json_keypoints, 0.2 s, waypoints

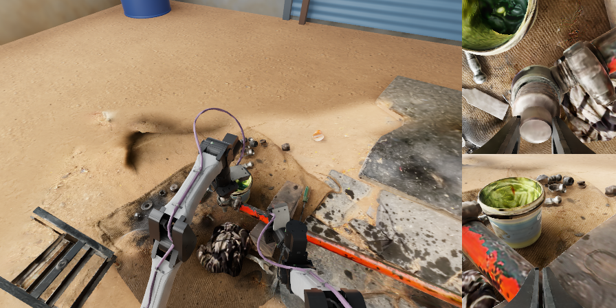R 375 -144 177, 90 29 -33, 31 -95 0, 3. L 435 18 219, 12 -2 -99, -81 -58 -8, 22. Camera -44 -39 925, 69 4 -73, 4 -100 -2
{"right": {"points": [266.9, -178.5, 216.3, 371.3, -132.9, 177.0, 378.3, -154.6, 176.9]}, "left": {"points": [420.9, 20.8, 338.2, 418.2, 5.7, 217.3, 452.3, 30.2, 220.9]}}

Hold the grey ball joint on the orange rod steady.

{"right": {"points": [260.8, -179.1, 200.0, 361.0, -135.2, 149.5, 367.7, -157.2, 148.9]}, "left": {"points": [422.1, 24.7, 337.8, 428.7, 14.7, 217.9, 443.5, 28.2, 219.3]}}
